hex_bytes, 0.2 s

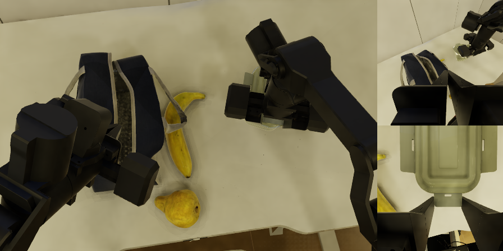R 162 825 384, 1 100 5, 98 0 -18, 37. L -103 593 263, 37 60 71, 89 0 -46, 0. Camera 923, 0 91 42, 100 0 0

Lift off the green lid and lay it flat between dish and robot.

8098017C1800800800AC2800800800800800800FFF
